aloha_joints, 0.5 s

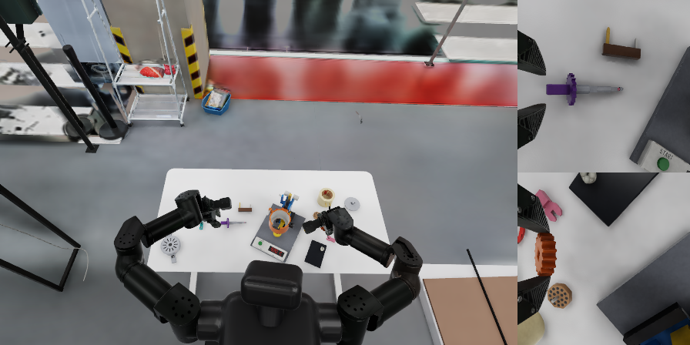R joints -65 -59 87 -104 22 29 62, 489 -300 55, 24 -7 -97, 90 38 20, 51. L joints -81 55 -96 -101 29 42 -42, 494 220 84, 15 -26 -95, -98 -14 -12, 36. Camera -109 45 1399, 56 -1 -83, 2 -100 2
[-1.419, 0.963, -1.678, -1.766, 0.499, 0.733, -0.741, 0.38, -1.140, -1.024, 1.522, -1.823, 0.388, 0.506, 1.085, 0.53]

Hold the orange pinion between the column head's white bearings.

[-1.419, 0.963, -1.678, -1.766, 0.499, 0.733, -0.741, 0.38, -1.104, -1.046, 1.377, -1.544, 0.012, 0.228, 1.031, 0.11]
